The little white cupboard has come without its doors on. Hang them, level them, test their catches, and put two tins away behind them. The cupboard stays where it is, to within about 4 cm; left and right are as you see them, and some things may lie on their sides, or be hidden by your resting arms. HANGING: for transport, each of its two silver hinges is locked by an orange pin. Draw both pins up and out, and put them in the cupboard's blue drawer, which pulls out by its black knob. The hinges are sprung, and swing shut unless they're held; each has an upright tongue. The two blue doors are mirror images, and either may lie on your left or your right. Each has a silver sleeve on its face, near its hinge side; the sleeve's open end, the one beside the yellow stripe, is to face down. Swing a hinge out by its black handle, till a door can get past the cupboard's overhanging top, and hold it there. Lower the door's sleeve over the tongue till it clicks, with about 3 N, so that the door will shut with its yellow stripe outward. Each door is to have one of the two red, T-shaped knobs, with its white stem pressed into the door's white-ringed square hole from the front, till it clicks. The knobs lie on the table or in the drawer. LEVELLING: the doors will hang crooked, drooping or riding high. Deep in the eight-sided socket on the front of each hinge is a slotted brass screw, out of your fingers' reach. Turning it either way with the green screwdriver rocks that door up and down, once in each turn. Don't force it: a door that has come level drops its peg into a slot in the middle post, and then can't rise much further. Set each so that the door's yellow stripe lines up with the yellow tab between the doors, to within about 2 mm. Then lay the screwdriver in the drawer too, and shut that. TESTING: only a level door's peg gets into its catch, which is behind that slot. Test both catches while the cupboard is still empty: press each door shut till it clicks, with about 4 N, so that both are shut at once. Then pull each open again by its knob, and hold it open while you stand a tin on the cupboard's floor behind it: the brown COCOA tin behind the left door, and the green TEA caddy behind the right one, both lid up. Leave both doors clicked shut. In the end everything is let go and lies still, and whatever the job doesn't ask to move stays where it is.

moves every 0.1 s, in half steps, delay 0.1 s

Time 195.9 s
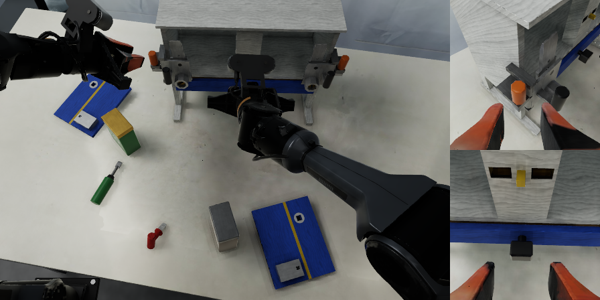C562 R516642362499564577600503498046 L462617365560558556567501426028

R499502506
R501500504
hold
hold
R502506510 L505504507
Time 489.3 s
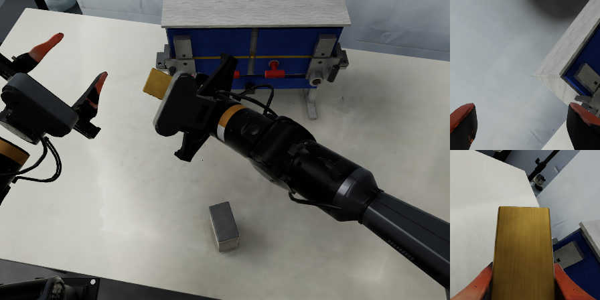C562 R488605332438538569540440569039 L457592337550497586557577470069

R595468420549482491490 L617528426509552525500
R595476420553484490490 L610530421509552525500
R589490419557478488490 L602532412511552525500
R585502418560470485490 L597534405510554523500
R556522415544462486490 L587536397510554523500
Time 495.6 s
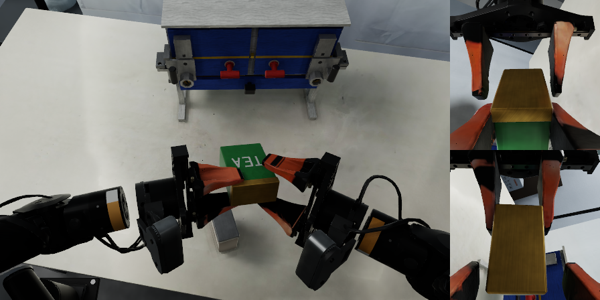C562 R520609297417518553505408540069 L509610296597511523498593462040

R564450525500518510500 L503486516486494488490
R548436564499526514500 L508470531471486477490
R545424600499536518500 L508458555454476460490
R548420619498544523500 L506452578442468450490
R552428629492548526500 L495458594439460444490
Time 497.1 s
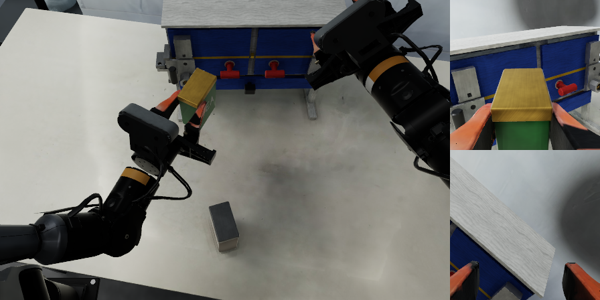C562 R544589359481529594584455531069 L488616339539503592592505460040

R461600544436544550500 L487516506491486496490
R449618523439540544500 L500506502498494498490
R447626510442538539500 L508500501
R451624499449538532500 L512498500
R454622494452538527500 L516496497
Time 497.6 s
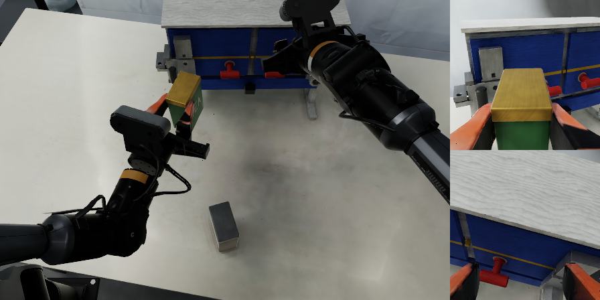C562 R535614365493563577598492515069 L484619340532506594595501468040

R466600504467530518500 L516496497
R477580516478520512500 L516496497
R487556529491512508500 L512498498
R495542538497506505500 L508498499
R500524533 L504498499
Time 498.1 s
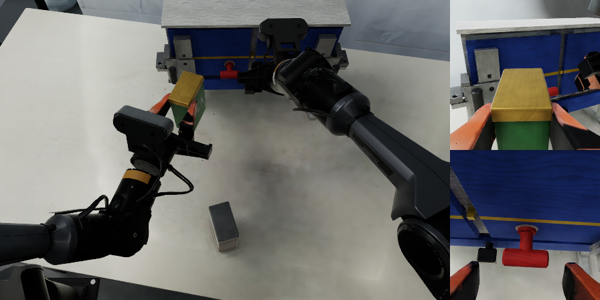C562 R529633366498576565600501502069 L486619340533506594594501467040

R501512530
R502498522
R503492516
R502488512
R502488512
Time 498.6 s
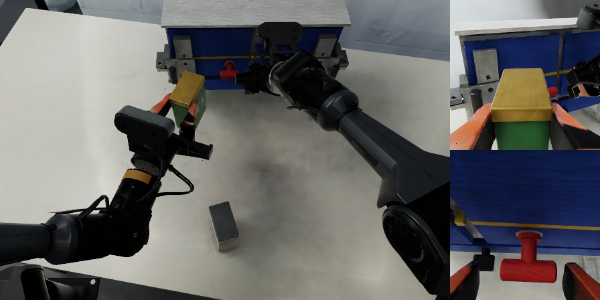C562 R529636369498576565600501502069 L486618340534506594594502466040

R504490511
R504490511
R503492508
R501494504
hold
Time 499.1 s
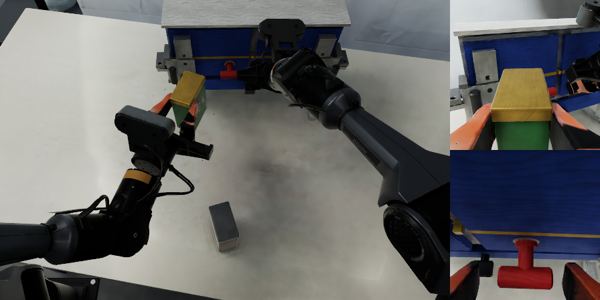C562 R530635370498575566600502501069 L486618339534505594594502466040

hold
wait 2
R500500500500500500495
R500500500500500500495
R500500500500500500492
R500500500500500500492
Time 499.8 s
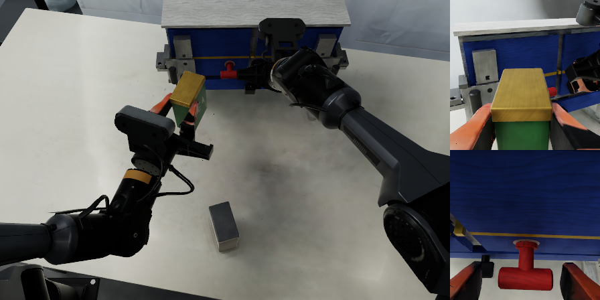C562 R529635370498575566600502501063 L486618339534505594594502466040

R500500500500500500492
R500500500500500500492
R500500500500500500492
R500500500500500500492
R500500500500500500492
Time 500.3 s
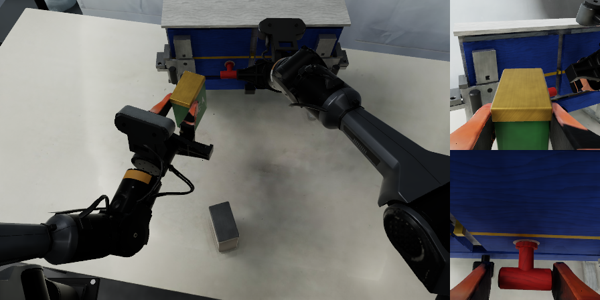C562 R529635370498575566600502501048 L486618339534505594594502466040

R500500500500500500492
R500500500500500500492
R498502500500500500492
R498500500500500500492
R498500500500500500495
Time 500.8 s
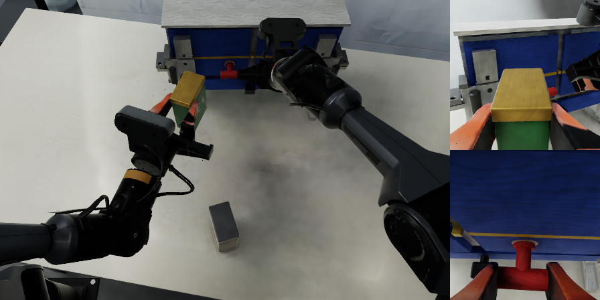C562 R530635370498575566600502501040 L486618339534505594594502466040

R498500500500500500495
R502500489502490498506
R506500479502482498500
R509502462501468496500
R513502451499460496500
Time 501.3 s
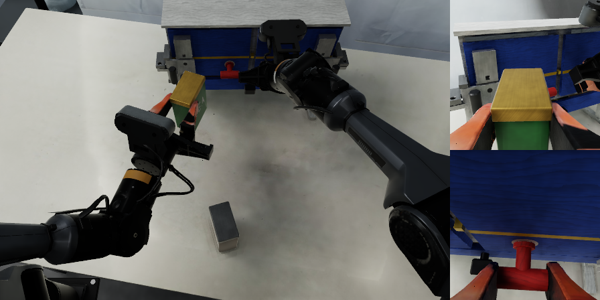C562 R530635369492574567600501510040 L486618339534505594594502466040

R518502444499454496500
R523502445500452498500
R527502446500452498500
R529502448499452496500
R531502450499452496500
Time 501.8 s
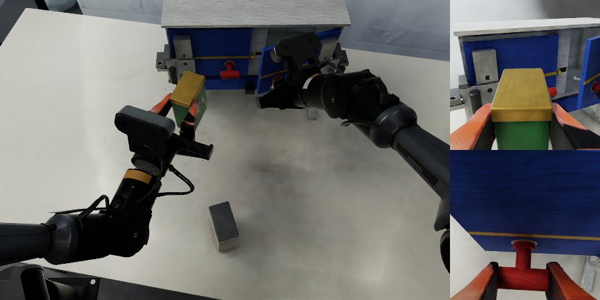C562 R534635358471574561591501542040 L486618339534505594594502466040

R535504449500452498500
R541504448498452498500
R547504447498450498500
R557504447500452498500
R566504449500454498500
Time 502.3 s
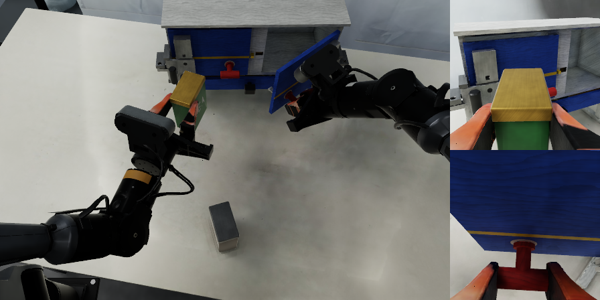C562 R541635349452574547571501571040 L486618339534505594594502466040

R571502457500462500500
R569502465498470500500
R562502474498478500500
R546504484496490503500
R543504488494494503500
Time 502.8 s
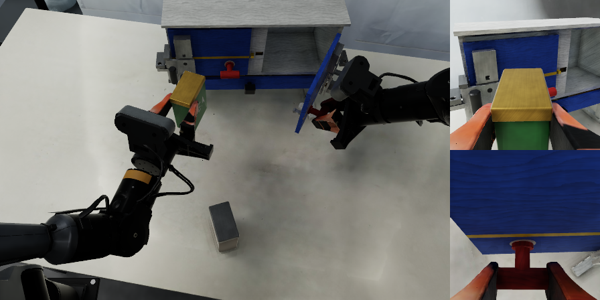C562 R551634343443574535550497587040 L486618339534505594594502466040

R541504492492496503500
R544504494492498503500
R544504494494500501500
R544506494494500501500
R544506496494502501500
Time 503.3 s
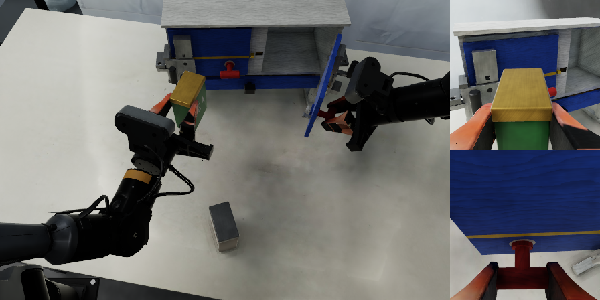C562 R554634342439573530542498591040 L486618339534505594594502466040

R546504496494502499500
R546506496494504499500
R540506497494508499500
R534504498494510501500
R533504500494512501500
